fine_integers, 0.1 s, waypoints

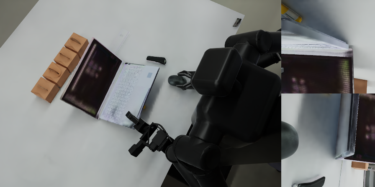R 181 -160 43, 86 32 -40, 36 -93 0, 63. L 294 159 132, 79 -28 -54, 58 8 81, 63. Camera 135 360 1325, 14 -26 -95, -87 -48 0
18140,-15997,4312,-24392,-4520,-15919,6308,29375,15907,13195,16057,15026,5572,6325

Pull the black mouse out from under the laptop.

16176,-18229,3912,-24448,-4520,-15870,2230,29386,15894,13162,16073,15034,5585,6222
